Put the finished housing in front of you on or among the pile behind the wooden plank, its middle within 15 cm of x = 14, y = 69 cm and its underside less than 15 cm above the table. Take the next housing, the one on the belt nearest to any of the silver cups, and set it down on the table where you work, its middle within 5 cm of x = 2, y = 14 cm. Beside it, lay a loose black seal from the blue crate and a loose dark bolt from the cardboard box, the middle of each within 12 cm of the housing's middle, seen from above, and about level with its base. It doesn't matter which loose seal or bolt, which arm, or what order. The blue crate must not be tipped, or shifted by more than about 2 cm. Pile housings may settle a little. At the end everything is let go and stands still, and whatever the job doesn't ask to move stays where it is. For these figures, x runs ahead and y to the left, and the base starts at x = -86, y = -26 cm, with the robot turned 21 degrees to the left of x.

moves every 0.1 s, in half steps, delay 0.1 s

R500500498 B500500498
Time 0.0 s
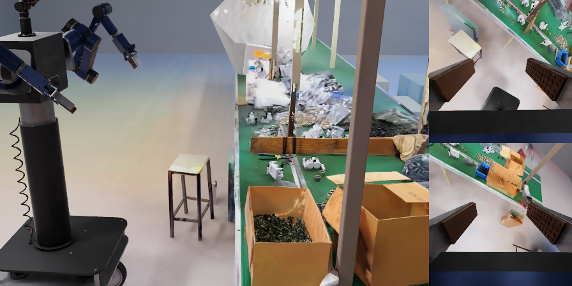C519 R395593590578563492522461411075 L402608843556583496543466416076 E500537

R501496490498504500500
R503494482498506502500
R502492474496508504500
R504490468494510504500
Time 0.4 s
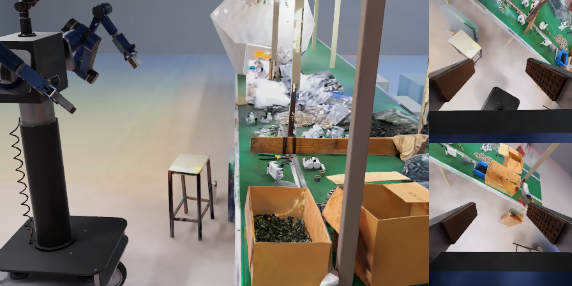C519 R395593587576564489519462410075 L402608843556583496543466416076 E500537

R507486465494510506500
R512486467495510508500
R516486473495510508500
R523488480495510508500
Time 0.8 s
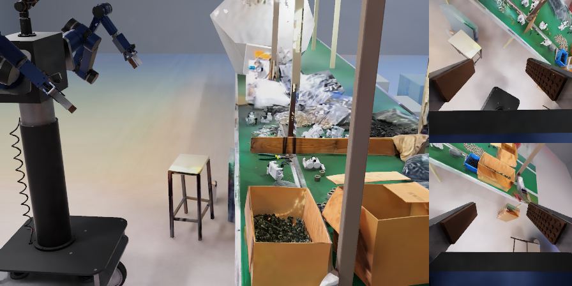C519 R398590580572567481513461409075 L402608843556583496543466416076 E500537

R529492490495510510500
R534500501497508514500
R539512515499504516500
R544526531503504518500
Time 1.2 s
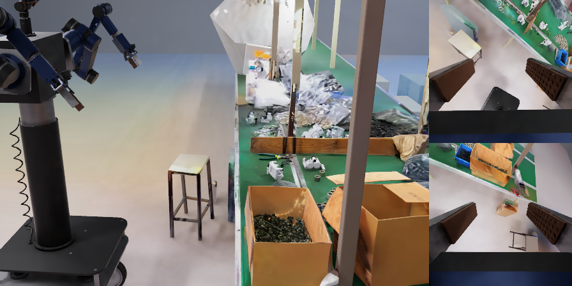C519 R405589579564573476510462408075 L402608843556583496543466416076 E500537

R545544545506506522500
R543562559508504523500
R538582571510504525500
R528600578512506527500
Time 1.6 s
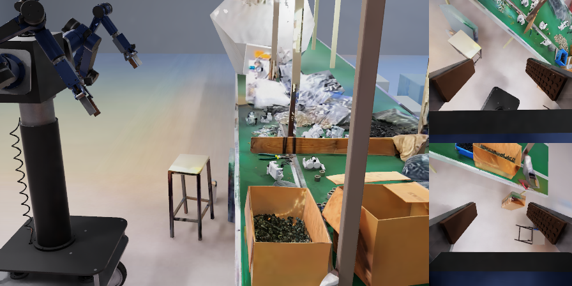C519 R414601590551584479509471405075 L403608842556583496543466416076 E500537

R515614587514506529500
R501622592514508529500
R485628593516510531500
R471630593516510531500
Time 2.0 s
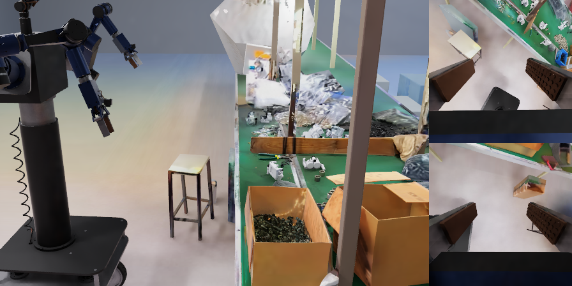C519 R416625609531594487505485401075 L403608842556583496543466416076 E500537

R459624589514510531500
R450614586514510529500
R446602578512512525500
R447586566510512523500
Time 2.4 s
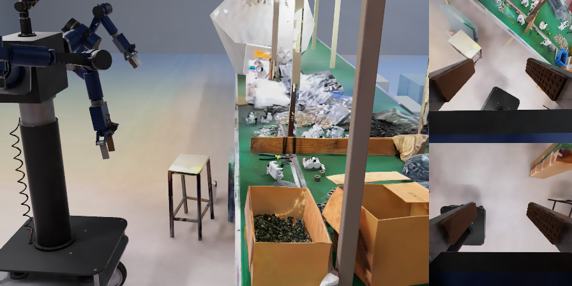C519 R407649626511599495497496400075 L403608843556583496543466416076 E500537

R452566554507508519500
R463548541505506514500
R478528526505502508500
R489510511
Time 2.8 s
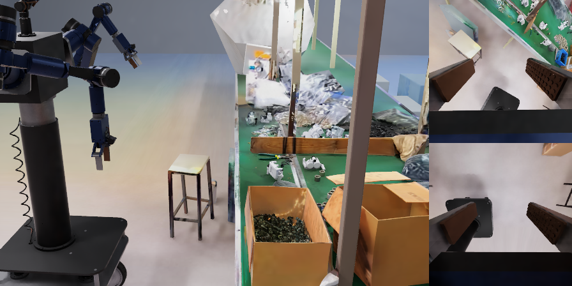C519 R400660635500600500493500400075 L403608843556583496543466416076 E500537

R496502504
hold
R498500504
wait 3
L500500502
L504496504500498500500
L511494507500494500500
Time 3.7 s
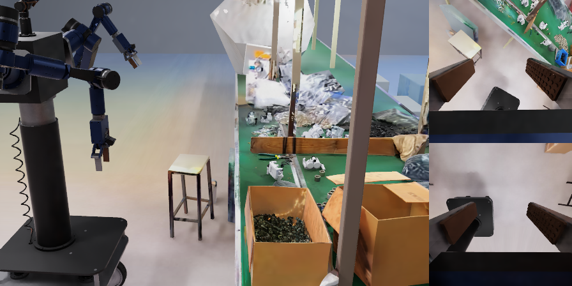C519 R400660635500600500493500400075 L403608843556583496544466417076 E500537

L515490513500492500500
L517488517500490500500
L523484516498488498500
L529482516498486498500
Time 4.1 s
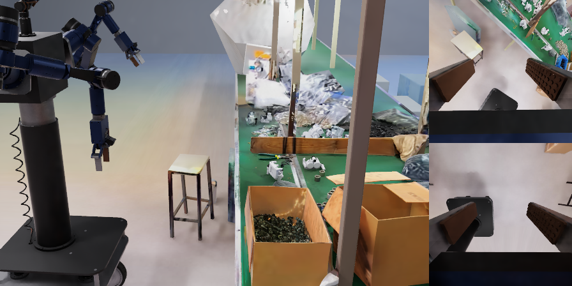C519 R400660635500600500493500400075 L406605846557582499550465421076 E500537

L533480516498484498500
L537478511498484498500
L542476505496484498500
L548476498496484498500
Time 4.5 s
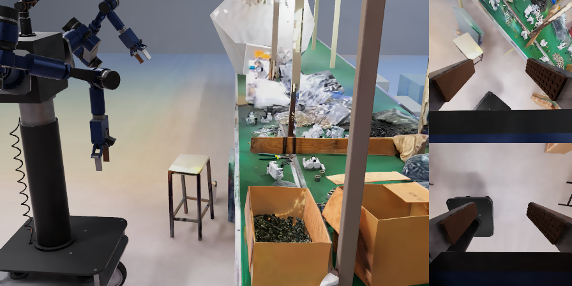C519 R400660635500600500493500400075 L415600848558581504559461429076 E500537

L554480492494484498500
L557482482494484500500
L558488470492484501500
L561494455490486499500
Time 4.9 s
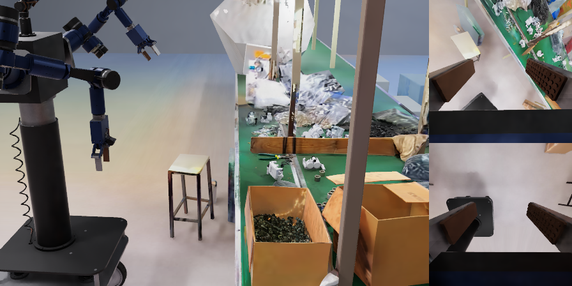C519 R400660635500600500493500400075 L427596844558581507568456441076 E500537

L560502445488486501500
L561512433486486503500
L558522421486486503500
L553534410484486505500
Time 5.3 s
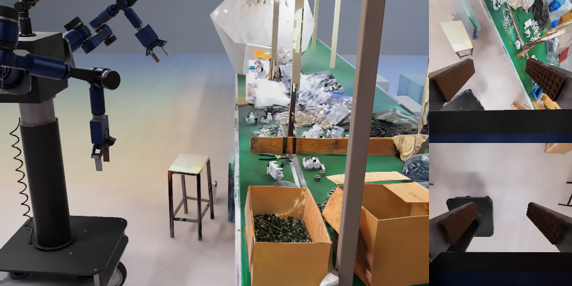C519 R400660635500600500493500400075 L440598830557582505575450456076 E500537

L547546398482488507500
L536558391481488509500
L525570382481486511500
L515580377481486515500
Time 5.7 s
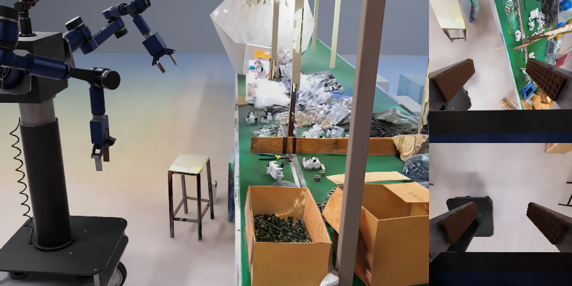C519 R400660635500600500493500400075 L448609808552585498582449473076 E500537

L502588371479488518500
L488594371479486518500
L474598372479486520500
L462600372479486520500
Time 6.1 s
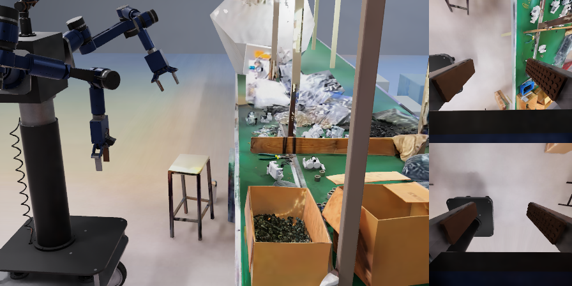C519 R400660635500600500493500400075 L447628780541590489590458491076 E500537

L451600377482486521500
L439596382482486523500
L429592387482486523500
L426586395486486523500
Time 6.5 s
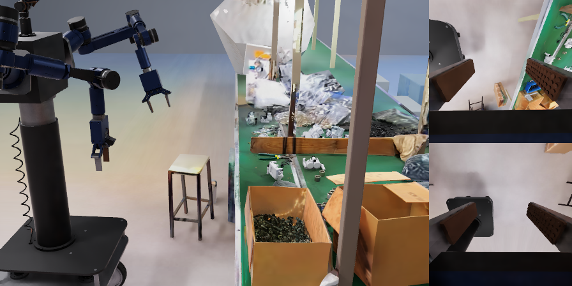C519 R400660635500600500492500400075 L436648755528594479596473509076 E500537

L423578406488488523500
L421568414488488521500
L424560426489488519500
L431550437491490517500
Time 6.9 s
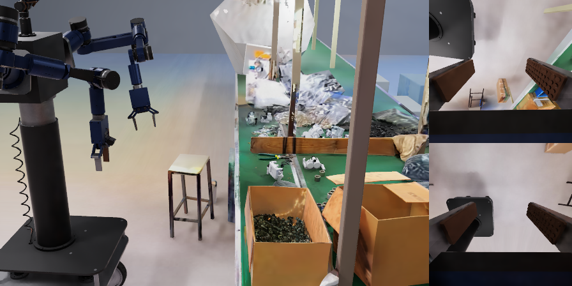C519 R399660635500600500492500400075 L420662736516595473597489521076 E500537

L440540446493492515500
L451532458495494512500
L464522471497496510500
L481512485498498506500
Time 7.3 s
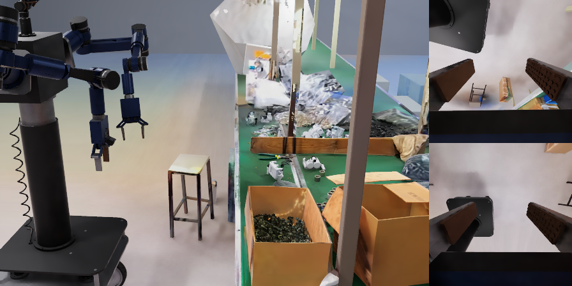C519 R399660635500600500492500400075 L410669727509595470597499526076 E500537

L494504494
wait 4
B505500500
B510501500
B515501500
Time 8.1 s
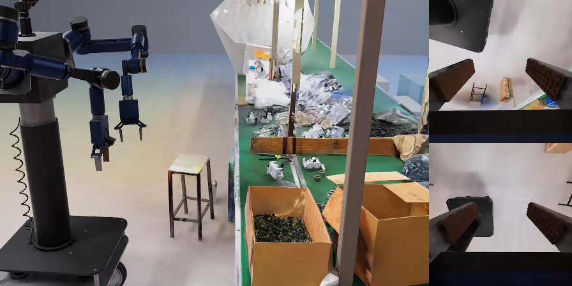C519 R400660635500600500492500400075 L409669727508595469597500526076 E500537

B518501501
B519502501
B519502501
B519502500
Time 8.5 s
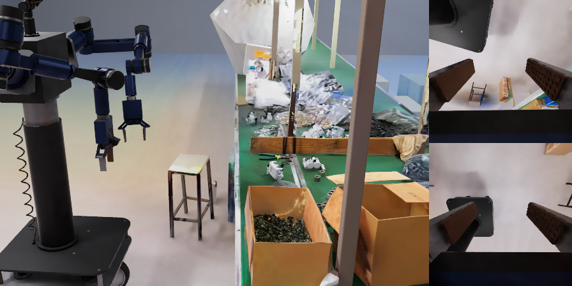C519 R405660635500600500492500400075 L414669727508595469597500526076 E500537

B519502500
B519502501
B519502501
B520502501
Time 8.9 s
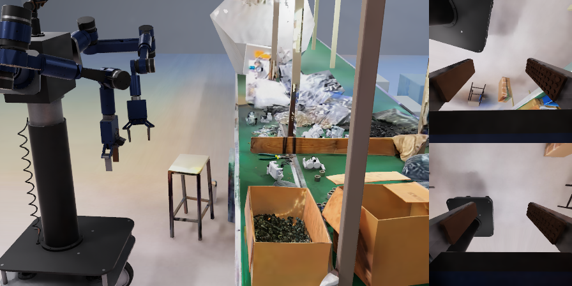C519 R410660635500600500493500400075 L419669727508595469597500526076 E500537

B520502501
B520502501
B519502501
B519503501
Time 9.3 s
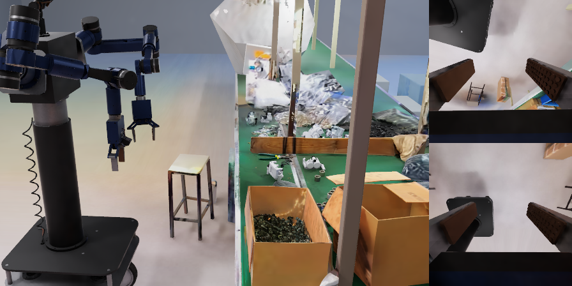C519 R415660635500600500493500400075 L424669727508595469596500526076 E500537

B519503501
B519503501
B519502501
B519502501
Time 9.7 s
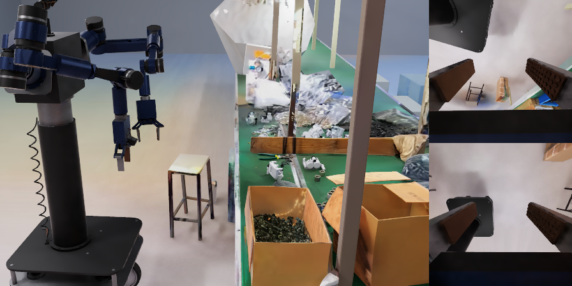C519 R420660635500600500493500400075 L429669727508595469596500526076 E500537

B519502501
B519502501
B520502501
B520502501
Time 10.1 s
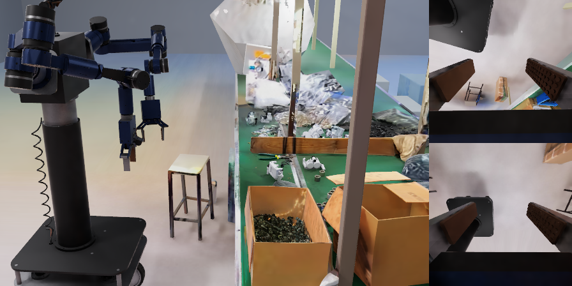C519 R425660635500600500493500400075 L434669727508595469596500527076 E500537

B520502501
B519502501
B519502501
B519503501
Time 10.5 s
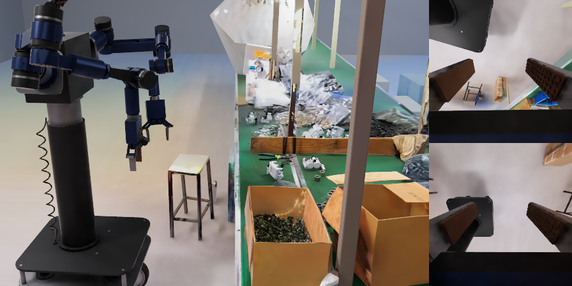C519 R431660635500600500493500400075 L439669727508595469596500527076 E500537

B519503501
B519503501
B519502501
B519502501
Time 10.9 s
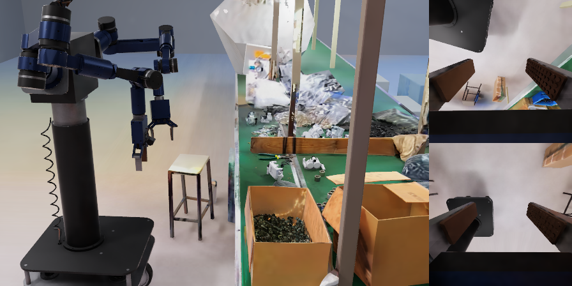C519 R436660636500600500493500400075 L444669727508595469596500527076 E500537

B520502501
B520502501
B520502501
B520502501
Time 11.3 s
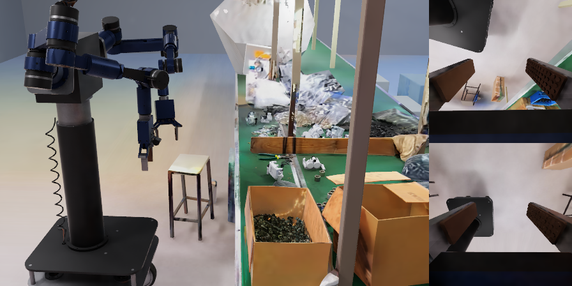C519 R441660636500600500493500400075 L450669728508595469596500527076 E500537

B519502501
B519502501
B519502501
B519502501
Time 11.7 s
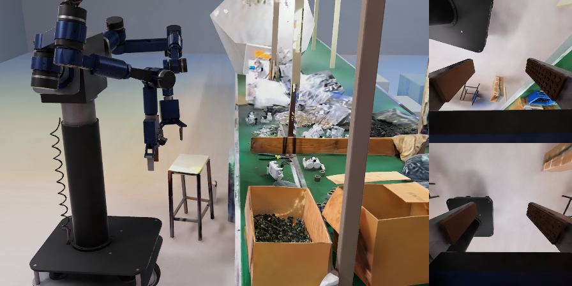C519 R446660636500600500494500400075 L455669728508595469596500527076 E500537

B519503501
B519503501
B519503501
B519502500
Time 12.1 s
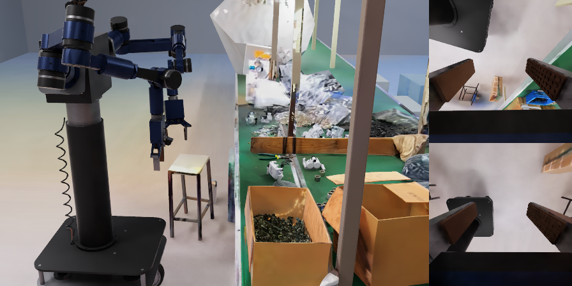C519 R451660636500600500494500400075 L460669728508595469596500527076 E500537

B519502501
B520502501
B520502501
B520502501
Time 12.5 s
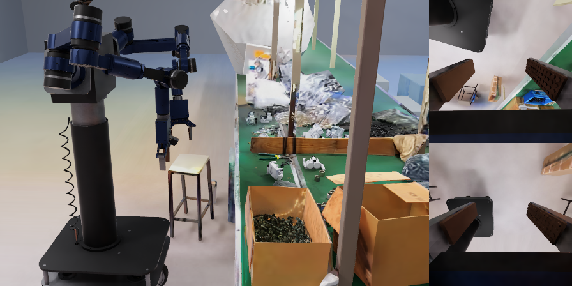C519 R457660636500600500494500400075 L465669728509595469596500527076 E500537

B520502501
B519502501
B519502501
B519502501
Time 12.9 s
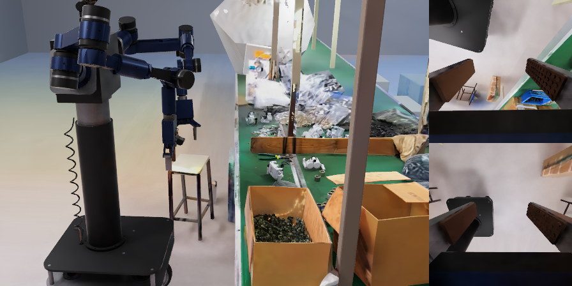C519 R462660636500600500494500400075 L470669728509595469596500528076 E500537

B519502501
B519502501
B519503501
B519503501
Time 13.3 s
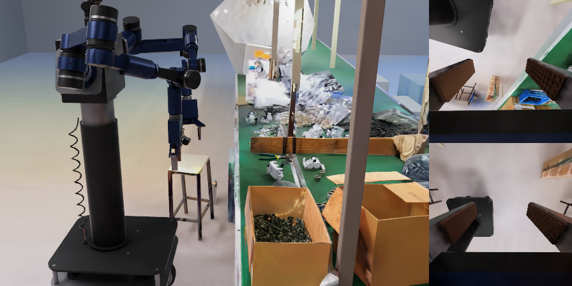C519 R467660636500600500494500400075 L475669728509595469596500528076 E500537

B519503501
B520502501
B520502501
B520502501
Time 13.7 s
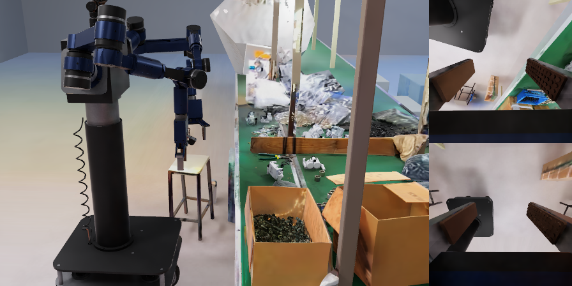C519 R472660637500600500494500400075 L480669729509595470596500528076 E500537

B519502501
B519502501
B519502501
B519502501
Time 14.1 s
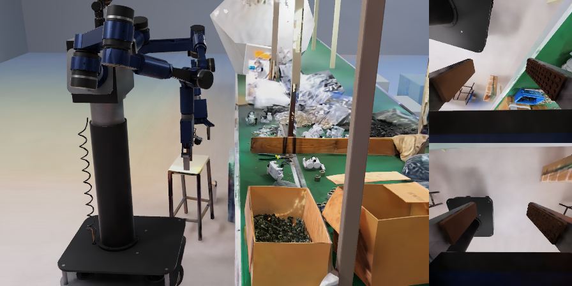C519 R477660637500600500495500400075 L485669729509595470596500528076 E500537

B519502501
B519502501
B519502501
B519502501
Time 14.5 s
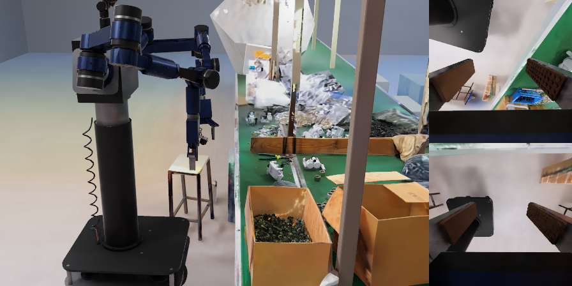C519 R483660637500600500495500400075 L490669729509595470596500528076 E500537

B520503501
B520503501
B520503501
B519502501
